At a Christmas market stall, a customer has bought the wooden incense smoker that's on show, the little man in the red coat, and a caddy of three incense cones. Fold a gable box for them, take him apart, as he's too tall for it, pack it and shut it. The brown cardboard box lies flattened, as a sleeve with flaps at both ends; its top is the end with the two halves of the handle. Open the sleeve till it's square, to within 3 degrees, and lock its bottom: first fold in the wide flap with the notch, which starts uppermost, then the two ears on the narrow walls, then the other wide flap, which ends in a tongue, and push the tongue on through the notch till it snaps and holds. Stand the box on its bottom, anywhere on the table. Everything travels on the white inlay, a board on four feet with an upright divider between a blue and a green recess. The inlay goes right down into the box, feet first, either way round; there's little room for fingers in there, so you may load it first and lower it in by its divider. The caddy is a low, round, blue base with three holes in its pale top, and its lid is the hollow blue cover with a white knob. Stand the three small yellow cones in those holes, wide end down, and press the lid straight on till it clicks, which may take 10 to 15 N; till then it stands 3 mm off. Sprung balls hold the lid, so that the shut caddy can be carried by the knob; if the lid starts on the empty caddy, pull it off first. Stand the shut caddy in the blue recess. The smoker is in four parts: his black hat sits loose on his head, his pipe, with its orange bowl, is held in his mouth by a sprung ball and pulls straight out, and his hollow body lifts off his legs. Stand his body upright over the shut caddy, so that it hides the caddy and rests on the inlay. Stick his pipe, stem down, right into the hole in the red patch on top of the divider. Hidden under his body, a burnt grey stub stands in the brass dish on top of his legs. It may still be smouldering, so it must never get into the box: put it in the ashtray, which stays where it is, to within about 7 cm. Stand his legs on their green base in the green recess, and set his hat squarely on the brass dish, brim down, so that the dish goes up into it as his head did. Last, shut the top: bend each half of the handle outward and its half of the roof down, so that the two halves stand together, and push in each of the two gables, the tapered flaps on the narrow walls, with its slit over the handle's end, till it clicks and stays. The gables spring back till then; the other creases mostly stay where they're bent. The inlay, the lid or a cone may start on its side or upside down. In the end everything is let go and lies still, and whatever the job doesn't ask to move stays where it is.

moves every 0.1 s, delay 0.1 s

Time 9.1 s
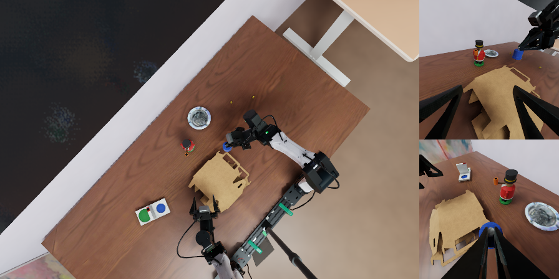C582 R516799285422554467467509594012 L492798232492527596599489512080

R480468476503483510490 L517487540506523505500
R484476480501485509490 L518487543507525506500
R489484486499489507490 L517488536506522505500
R492489492499492506490 L518488536506523505500
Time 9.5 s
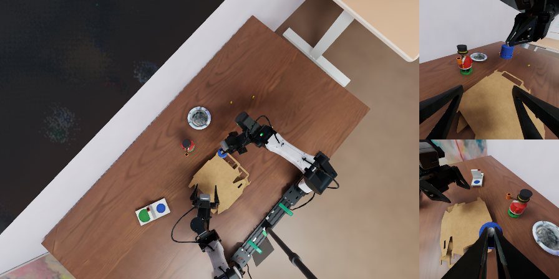C582 R511791278426553457453505588012 L495797244511525596599490491079

R495492496499495506490 L518488538506524505500
R496494498498496505490 L516491534505521504500
R497494498498496505490 L517492529505520504500
R497494498498496505490 L516492526505518504500
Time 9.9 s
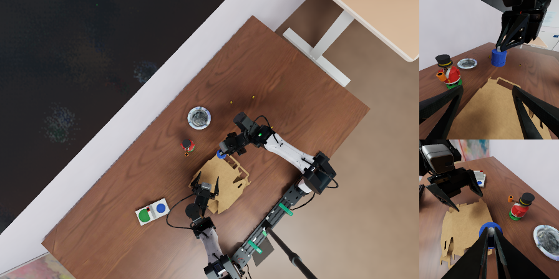C582 R510790277427552456451505587012 L498796255529522593596493472079

R497494498498496505490 L514492525505517504500
R497495498498497505490 L513493521505515504500
R498496499499498503490 L511493517505513503500
R499497500 L510494512504510503500
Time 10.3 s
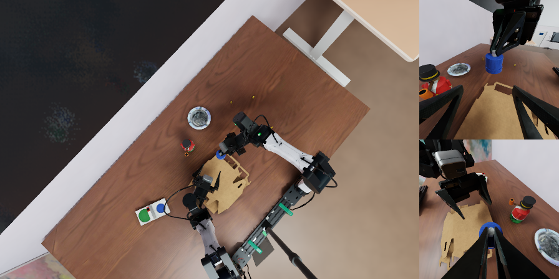C582 R509789276427549453448504586012 L500796263541521589591495459079

L509494510504509502500
L508494511504509502500
L507495512503509502500
L508496512503509502500
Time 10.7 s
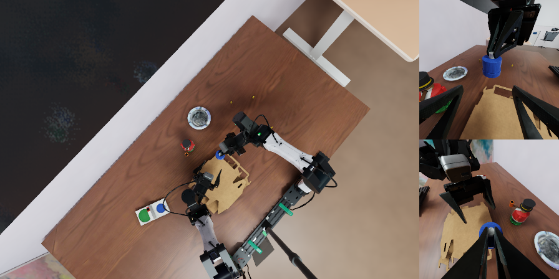C582 R509788276426548452447504585012 L501795265546520587589496454079

L508495512504509502500
L508495511504508502500
L507496507503506502500
L506496505502505502500
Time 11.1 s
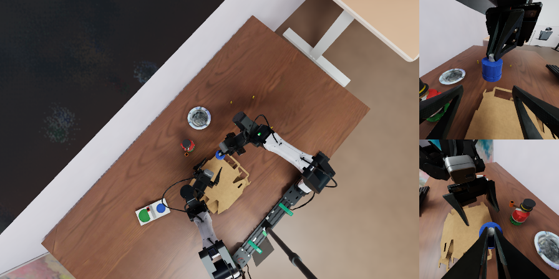C582 R509788276426548452447504585012 L502795268550520584586497450079

L505496504502504501500
L504494505503504502500
L504494505503503501500
L504496504503503501500
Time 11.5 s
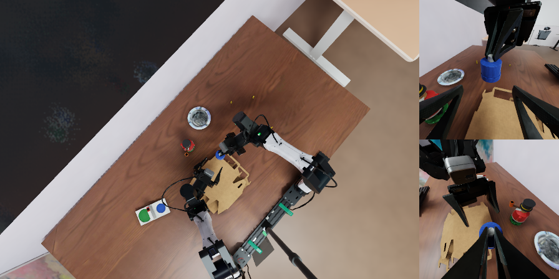C582 R509788276426548452447504585012 L503795268551520583585498448079

L503499501
L501500501
hold
hold
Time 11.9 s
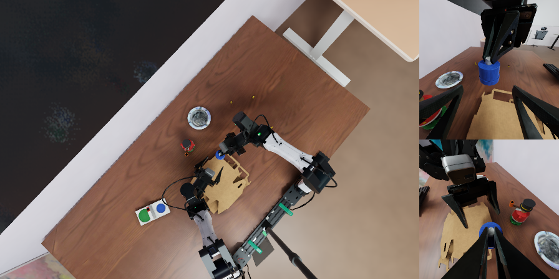C582 R509788276426548452447504585012 L504794269553519583584499446079

hold
hold
hold
L502501502
L504503504
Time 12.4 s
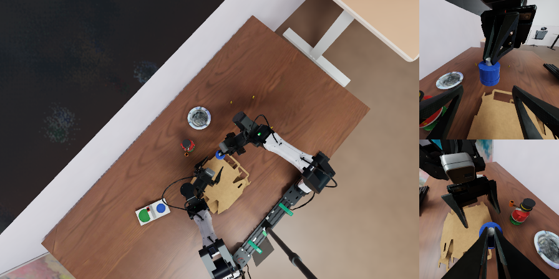C582 R509788276426548453447504585012 L504794269553518583584500446079

L508505509499499500494
L508506511499499500494
L505506511
L502505511498497499489
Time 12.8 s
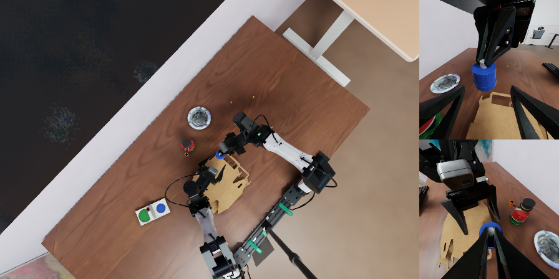C582 R509788276427548453447504585012 L508795271555518581582501443073

L500504510498496499489
L500503510498496499495
L500503510498496499500
L500503510498496499500
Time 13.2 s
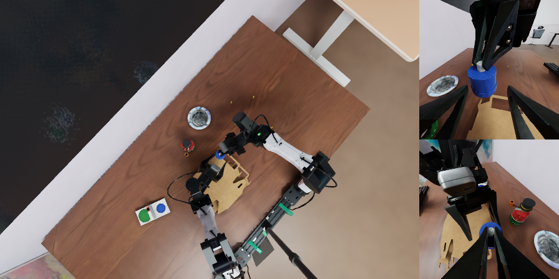C582 R509788276427548453447504585012 L509796274556518581582502443063

L500503510498496498500
L499503508498496498500
L497503505498496498491
L496502503498496499491
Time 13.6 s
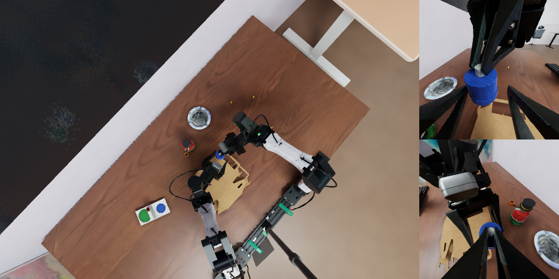C582 R509788276427548453447504585012 L511797276555518581582502443061

L495501503498496499495
L496501502498496499500
L496501502498497499500
L497501502498497499500
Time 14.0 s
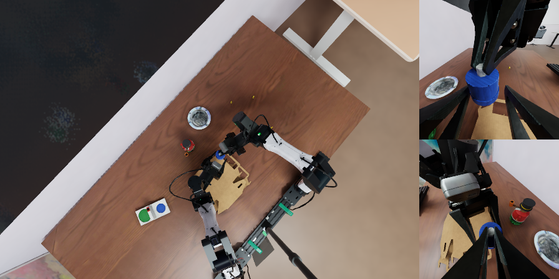C582 R509788276427548453447504585012 L510797276554518582583502445054

L498501501498498499479
L499500500499499499479
L499499500499500499490
L500499500500500500492
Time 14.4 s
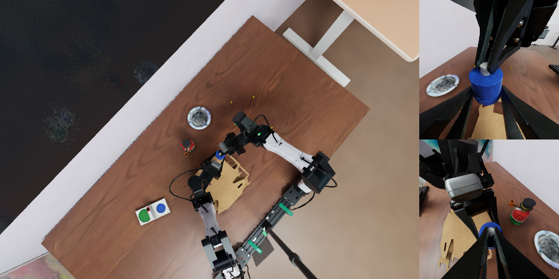C582 R509788276427549453448504585012 L510797277553519583584500446042

L500499500500500500492
L500499500500500500492
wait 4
R499493499500499502490 L500503499499500500490
R499486498500498504490 L500506498497499499490
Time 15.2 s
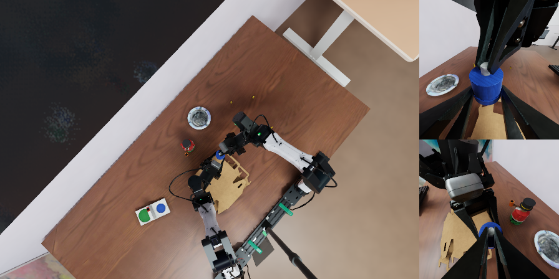C582 R509788276427549453448504585012 L510797277553519583584499446042

R498480497499498505490 L500510497495499499490
R498474495499497507490 L499513496494498498490
R498469494499496509490 L499515495494498498490
R499469493499496508490 L500514495495498499490
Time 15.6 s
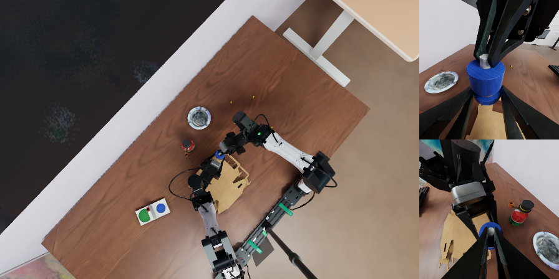C582 R508786276426547452447503585012 L510799277552522583585497447042

R501473493499497507490 L500516494494498498490
R502472493500497507490 L501516493494498498490
R503471493501497507490 L501517493494499498490
R503470493501497508490 L502518492493499498490
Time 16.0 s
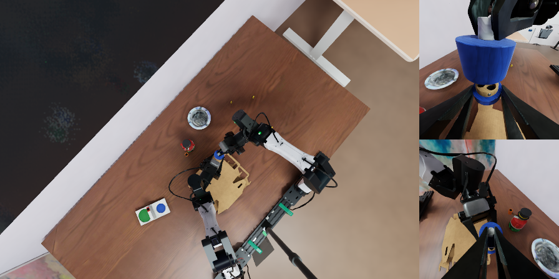C582 R507781275425543449445502583012 L509800277551524583586494449042

R503470493501497508490 L502519492494499498490
R503471493501497507490 L502518492494499498490
R503472493501497507490 L502519491494499498490
R504474493501498507490 L502519491494499498490
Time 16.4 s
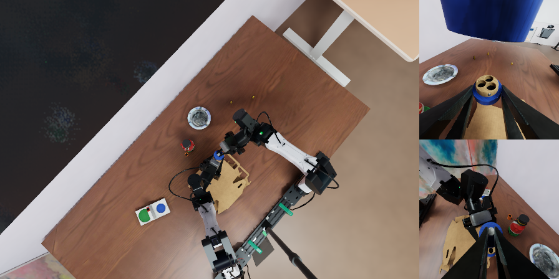C582 R507775274424539447443500582012 L509802276550527582586491450042

R505476493501498506490 L502519491494499498490
R504478493501498506490 L502518492494499498490
R504479494501498505490 L503518492494500498490
R504479494501498505490 L503518492495500498490
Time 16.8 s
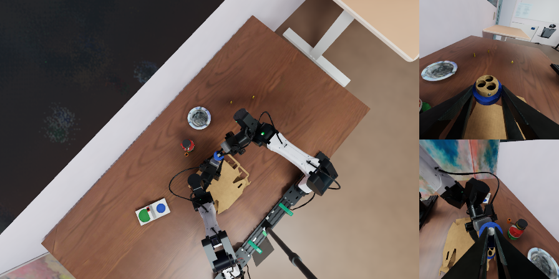C582 R507772273424536446442497581012 L509804276549529582587489452042

R504479494501498505490 L503517492495500498490
R504482494501499504490 L503516492496500499490
R505485495501499504490 L503516492496500499490
R504487495501499503490 L503515492496500499490
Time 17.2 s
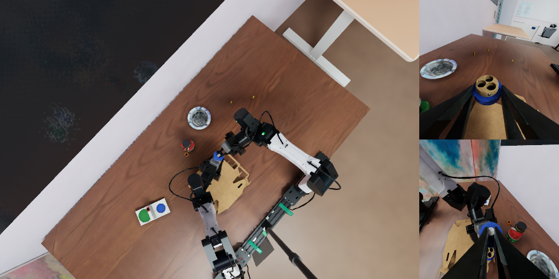C582 R507769273424535446441496581012 L509805276549530582587488452042

R504488496501499503490 L503515493496500499490
R504489496 L503514493497500499490
R504489496 L502511494
R504490496 L502508497
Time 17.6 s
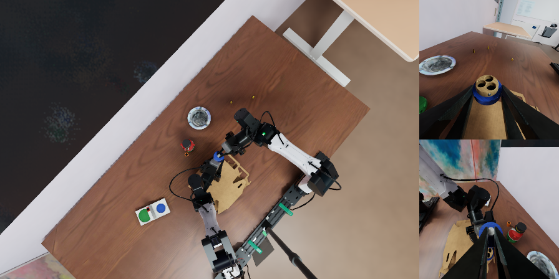C582 R507768273423534445441496580012 L509807274549532581587486453042

R503494498 L501503499
R501498499
hold
hold
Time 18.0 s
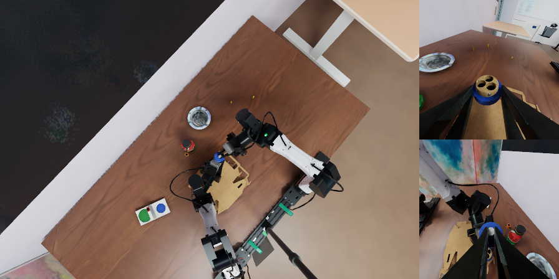C582 R508766272423533445440494580012 L509809274549532581587485453042

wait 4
R504505505500503499490
R508508509500505499490
R517516518499510498490
R524524524497514496490
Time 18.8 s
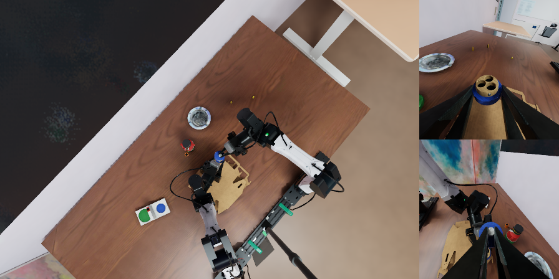C582 R509766274421532447442492581012 L510809274549532581587486453042

R524526523496514495490
R524528523495515494490
R525529524496516494490
R528532527495518494490
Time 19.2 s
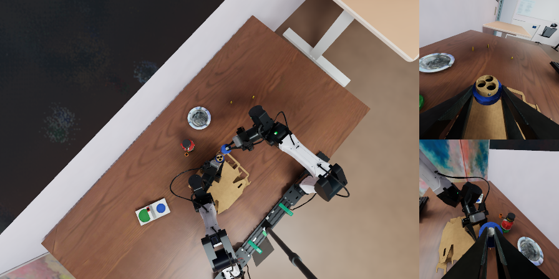C582 R516771281415532458454492588012 L510809274549532581587486453042

R520525519496513494490
R520526519495513494490
R522527522496515495490
R528533527495518494490
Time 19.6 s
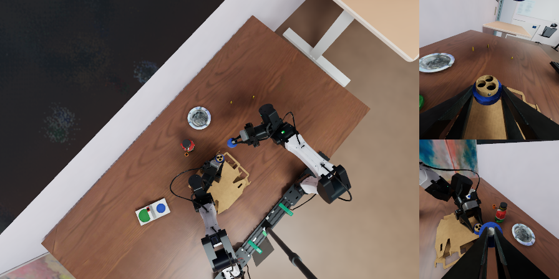C582 R523776289411533470466494594012 L510809274549532581587486453042

R521527518495513494490
R521526518495513495490 L502499504500499500490
R523527522496515496490 L504498508499498501490
R529532526495518495490 L506497512499496501490
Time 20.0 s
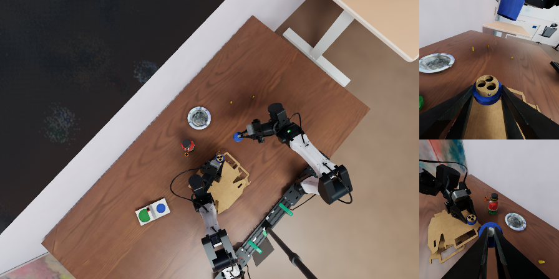C582 R530782296408534482479495598012 L510809274549532581587486453042

R521527518494514495490 L502496510499496500490
R521526517495514495490 L504493520500493501490
R524528521495515495490 L507490529500490503490
R530533526494518495490 L513487538500488504490
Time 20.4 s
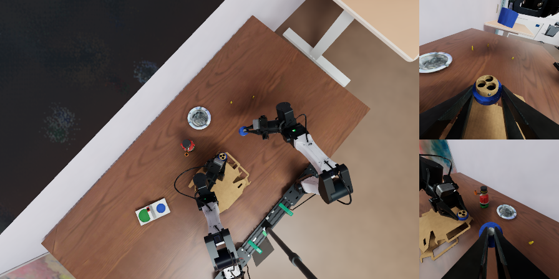C582 R537787304407536495493497600012 L514810277546534582589486456042

R522528518494513495490 L506486531501489503490
R521531516493513495490 L503488533501487503490
R523534519493514495490 L503491537500485503490
R528540524492517495490 L509489544500484504490
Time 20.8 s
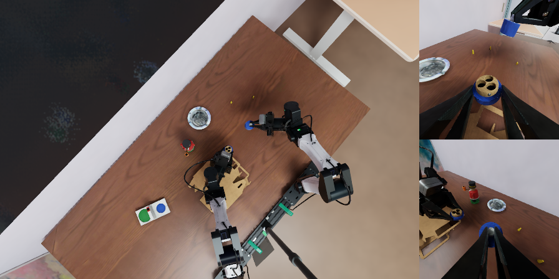C582 R543790311407536507506496600012 L520808285538536585592489463042

R523537518491515495490 L507489536500487503490
R523537517491515495490 L505492536501486503490
R525537520491516496490 L503496539501484504490
R530541524491518496490 L507499543500483504490
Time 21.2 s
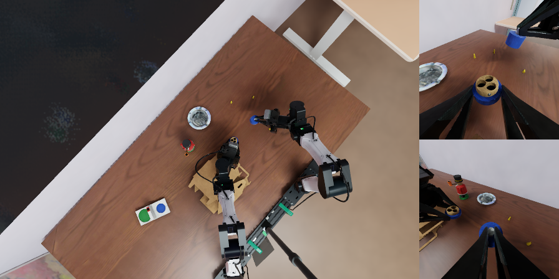C582 R550796319410538519519496598012 L526808296529539588596492472042

R524538516490515496490 L506497533500486503490
R524537515490515496490 L503501531501486503490
R526537518492516496490 L501506533502485503490
R531541523491519496490 L504514537501485504490
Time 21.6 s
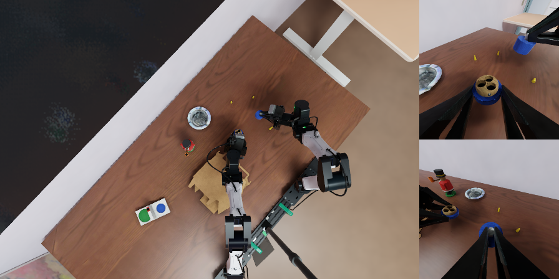C582 R557802326414540531533498594012 L532811306518541590598496483042

R524537514490515496490 L503511526500488503490
R524537514490515497490 L500511522501489502490
R527537518492517497490 L497509522503489502490
R530540520491518497490 L497511523503489502490
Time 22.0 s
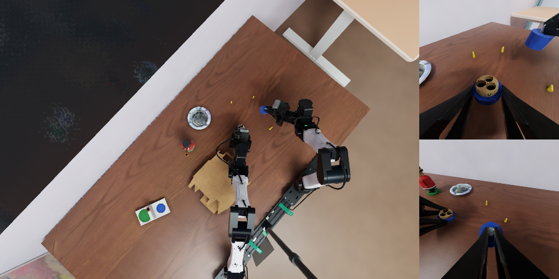C582 R564808334419541542545498589012 L536820312508543590600499491042

R525537513490516497490 L499509517502491501490
R521534510491514497490 L498505513503494501490
R518531509493512498490 L495499511504495500490
R518532508493511498490 L494498511504496500490
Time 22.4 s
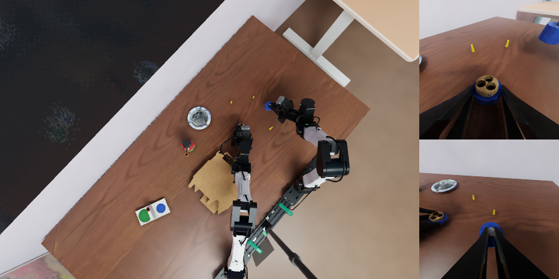C582 R570814340426544550556499583011 L537827315502544590600501497042

R517530506493511498490 L495498510503497500490
R513524504494509498490 L496496509503497500490
R510523501494507499490 L496494509504497499490
R508524499495505499490 L496493509504498499490
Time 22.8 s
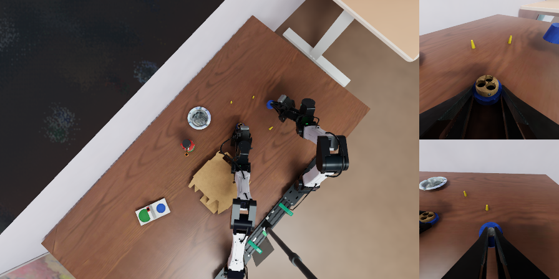C582 R573818342429545554561500579011 L536830316501544590600502498042

R507526498495505499490 L496495509503498499490
R506526497494504499490 L497497508503498500490
R506526495494504499490 L497500507503498500490
R506524495494504499490 L496501506
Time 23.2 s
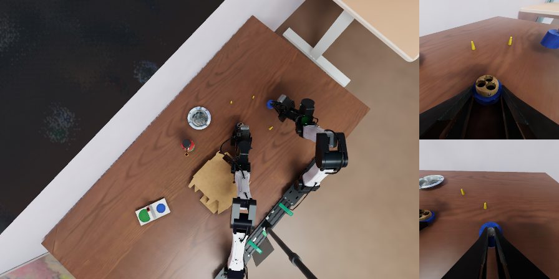C582 R574821343430545555562500579011 L536831317501543591600501498042

R506521495495504499490 L496500505
R506519495495504499490 L496500505
R506519494495504499490 L496500505
R506519494494504499490 L496500505
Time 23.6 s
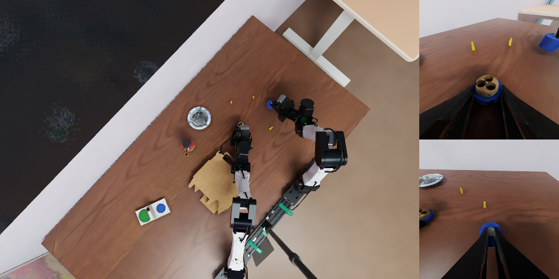C582 R574822344430545555562500579011 L536831317501542591600501498042

R506519494494504499490 L496500505
R506519493494504499490 L496500503
R505516494495503499490 L497500502
R504509497497502500490 L497500501
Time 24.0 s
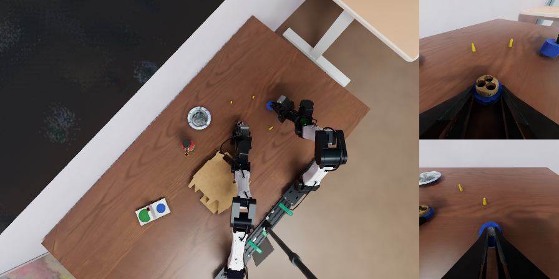C582 R575825343431547555563502578011 L536831318500541591600501499042

R502503499 L498500500
hold
hold
hold
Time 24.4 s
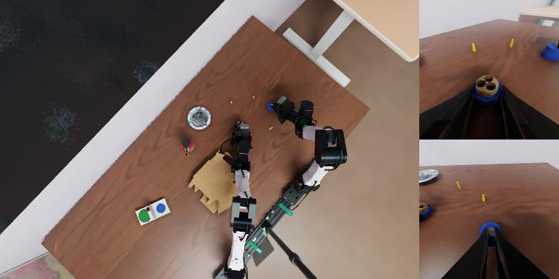C582 R575826342432548555564503577011 L536831318500541591600501500042

R499501499499500500520 L499500500500500500523
R499501499499500500520 L499500500500500500523
R499501499500500500515 L499500500500500500515
R499500500
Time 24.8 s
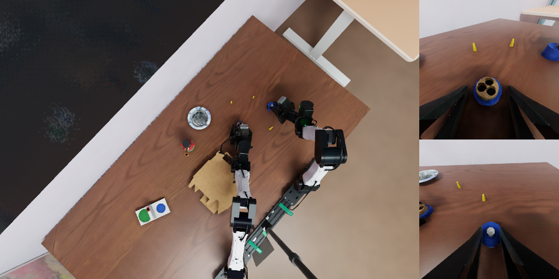C582 R576826342432548555564503576030 L536831318499541591600501500063

hold
hold
R499492501 L501489495494500500500
R499485501502500500500 L501479489488500500500
R499474501504500500500 L500462482486501501500
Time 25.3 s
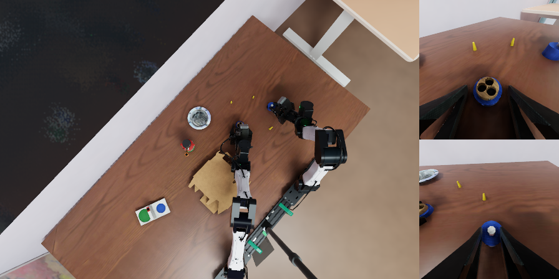C582 R576827342432549555564504576030 L536831317499545589600502500064

R499464502506500500500 L500449479488501500500
R494464499506497499500 L499445484496501501500
R490471494504495499500 L498444489503502501500
R481475485503490497509 L494449481504504502490
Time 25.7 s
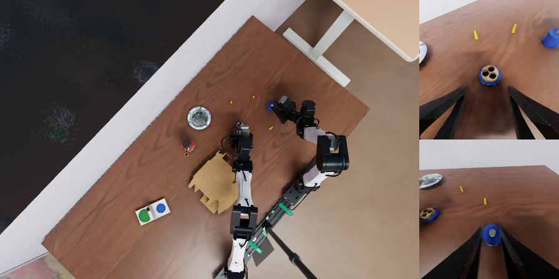C582 R576821341432549555565504576030 L535825311498561579600503500064

R472473479504486497509 L490458470500505503490
R471470480506485497500 L491461470500507504495
R470472479507484497508 L488457470502507504490
R468475476506482497508 L488456467502508504490
